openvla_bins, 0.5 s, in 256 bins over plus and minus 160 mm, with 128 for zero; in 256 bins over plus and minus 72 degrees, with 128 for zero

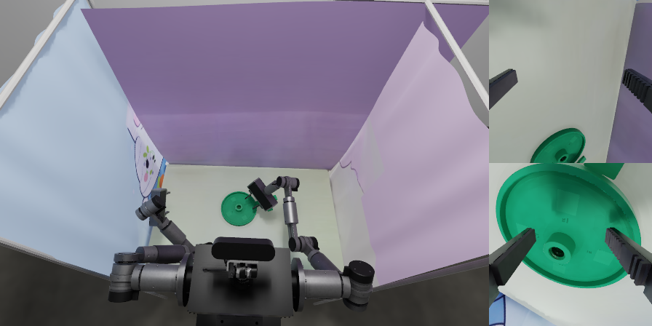R 33 219 1452, -43 43 79, 59 80 -11, 61. L -385 198 1331, 4 0 100, 6 -100 0, 92. Camera 1416, 2 -52 -86

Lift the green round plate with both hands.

147 155 122 127 128 68 172 128 128 128 128 128 128 255
